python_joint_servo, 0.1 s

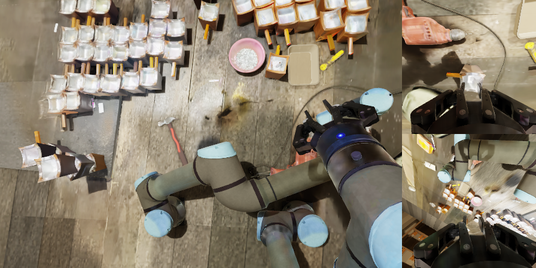R joints 91 -108 62 -80 -91 -31, 378 -172 689, 57 0 -82, -43 85 -31, 35. L joints 22 -35 35 -107 -100 29, 429 -504 181, -4 -33 -94, 99 -12 0, 36. Camera 294 0 1180, 8 13 -99, 1 -99 -13
right.servo_j([1.581, -1.889, 1.089, -1.397, -1.583, -0.542])
right.gripper.move(0.035)
left.servo_j([0.390, -0.607, 0.606, -1.871, -1.748, 0.503])
left.gripper.move(0.036)

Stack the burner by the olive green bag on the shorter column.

left.servo_j([0.339, -0.575, 0.583, -1.891, -1.753, 0.506])
left.gripper.move(0.035)
